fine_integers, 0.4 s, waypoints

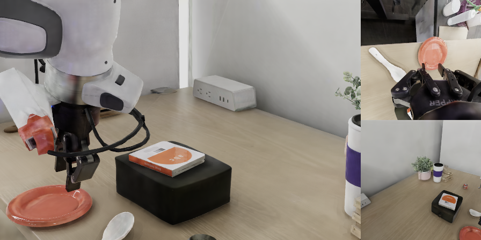R 431 161 81, 3 37 -93, 6 92 38, 43. Camera 103 -537 426, 59 74 -32, 78 -62 0
43070,16097,8149,1046,30677,5973,4257

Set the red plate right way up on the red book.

41719,16068,5578,1373,30871,4829,4267
